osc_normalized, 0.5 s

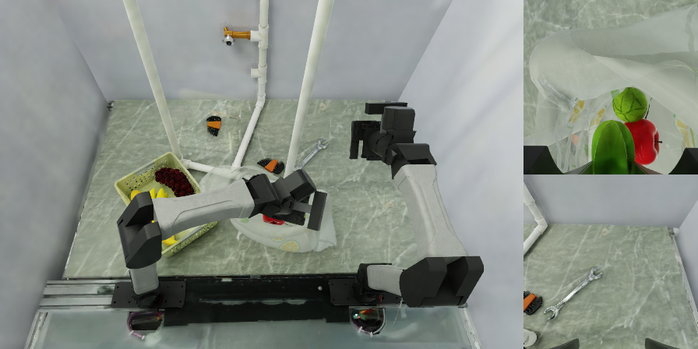R 337 -303 233, 75 1 -66, 2 -100 1, 74. L 220 -65 152, 36 -39 -84, -85 22 -47, 41. Camera -177 18 953, 52 -3 -86, -2 -100 3

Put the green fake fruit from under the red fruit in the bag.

[0.000, 0.000, 0.000, 0.000, 0.000, 0.000, -1.00, 0.155, 0.143, -0.286, 0.025, 0.004, 0.002, 0.03]
